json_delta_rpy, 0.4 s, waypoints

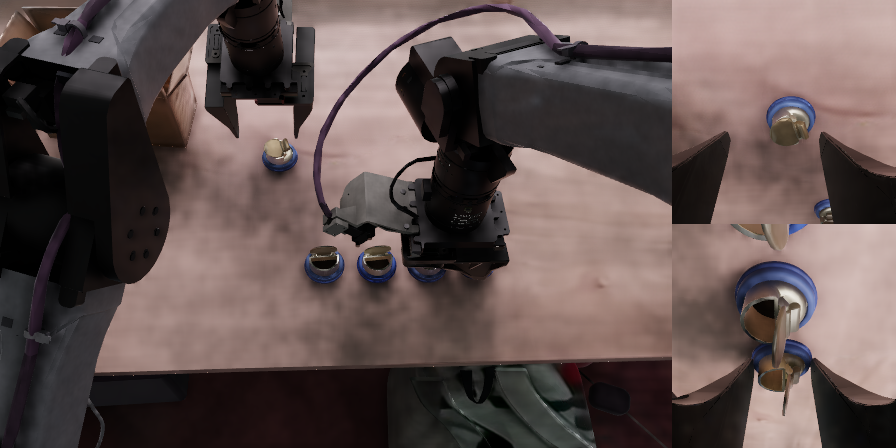R 339 -137 17, -3 1 -100, 100 3 -3, 42. L 494 97 49, 23 1 -97, 2 -100 0, 67. Camera 58 5 544, 52 1 -86, 2 -100 0

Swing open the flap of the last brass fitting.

{"right": {"position": {"x": -0.1, "y": -0.1, "z": -0.1}, "grip": 0.67}, "left": {"position": {"x": -0.7, "y": -0.7, "z": -2.5}, "rotation": {"roll": -0.2, "pitch": 0.3, "yaw": -0.1}, "grip": 0.49}}
